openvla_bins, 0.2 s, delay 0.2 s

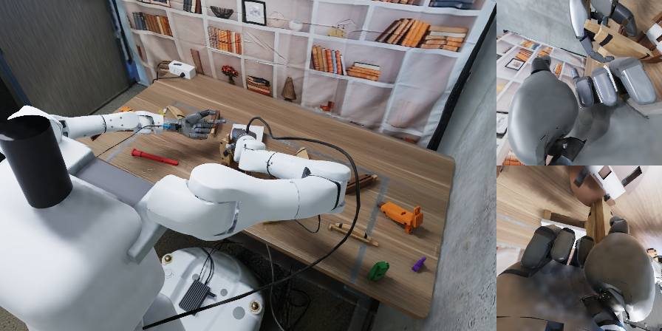R -69 -59 1254, -25 56 79, -41 68 -61, 48, tips -65 -135 233, -63 -195 232, -28 -136 138, -7 -141 132, 7 -152 120. L -113 -178 1232, 83 -2 -56, 51 44 74, 47, tips -69 139 222, -69 197 222, -32 148 126, -15 158 120, 5 162 111. Camera 965, 0 -68 -73

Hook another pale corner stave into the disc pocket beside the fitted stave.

130 126 122 128 127 128 137 128 128 128 128 128 128 128 128 128 128 128 128 128 128 128 127 128 130 134 128 133 92 129 130 128 129 127 128 128 128 128 128 128 128 128 128 128
